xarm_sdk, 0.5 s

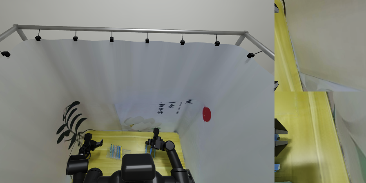R 375 -119 56, 30 32 -90, -13 -92 -37, 13. L 363 325 220, 79 -23 -57, -28 -96 0, 107. Camera -53 22 1297, 66 -3 -75, -1 -100 3
right.set_servo_cartesian([375.4, -119.1, 55.6, -157.4, -13.3, -13.4])
right.set_gripper_position(100)
left.set_servo_cartesian([363.1, 324.5, 219.9, -179.6, -55.6, -16.4])
left.set_gripper_position(850)

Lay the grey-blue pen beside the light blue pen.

right.set_servo_cartesian([384.4, -125.8, 35.4, -161.6, -8.0, -15.9])
right.set_gripper_position(0)
